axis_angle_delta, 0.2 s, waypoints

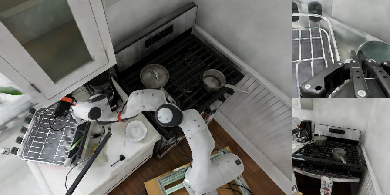R 672 623 148, 62 58 -53, 74 -66 14, 8. Camera 50 316 1198, 41 -16 -90, -37 -93 0

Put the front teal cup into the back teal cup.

position: -0.2 0.0 -0.7; rotation: -0.62 0.76 0.20 0.9; gripper: 0.0
